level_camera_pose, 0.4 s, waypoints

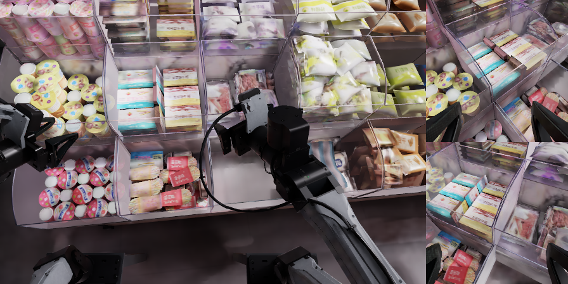R 85 521 287, -46 48 75, 85 0 53, 98. L -309 518 241, 47 48 74, 85 -1 -53, 68. Camera 971, 6 92 39, 100 -7 0
R521630322454548575585500553098 L423630310547548574585499447068

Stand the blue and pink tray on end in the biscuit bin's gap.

done
